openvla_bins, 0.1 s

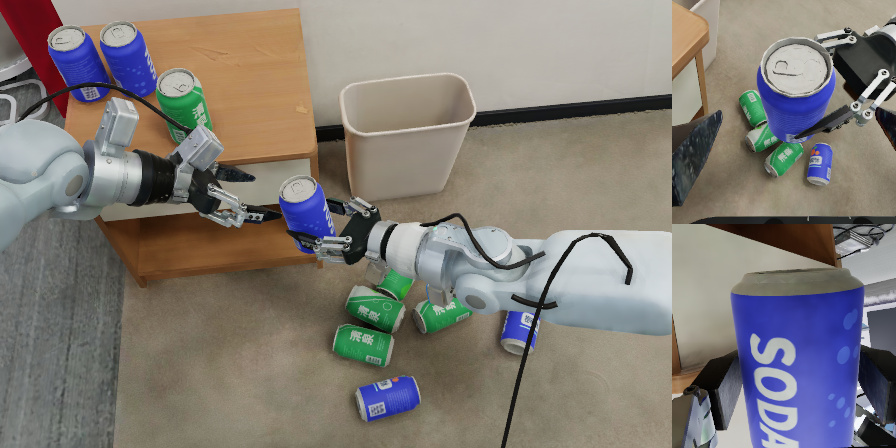R -49 -9 906, -83 -25 50, -51 70 -51, 65. L -97 -38 837, 78 9 62, 47 56 -68, 95. Camera 1193, 0 -51 -86

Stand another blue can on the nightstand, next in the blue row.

128 128 128 128 128 128 59 137 129 135 129 126 129 240
